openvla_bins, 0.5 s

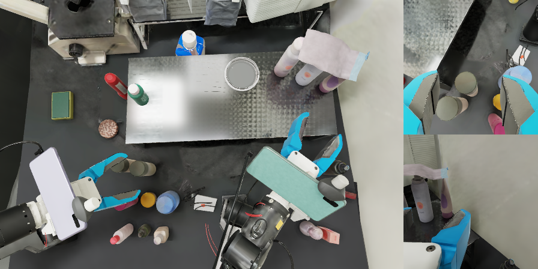R 268 -14 563, 60 -71 36, 78 61 -10, 74. L -183 104 626, 60 -23 77, 42 90 -5, 80. Camera 855, -1 -15 -99

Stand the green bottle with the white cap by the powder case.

128 128 128 128 128 128 120 119 25 124 125 130 62 132
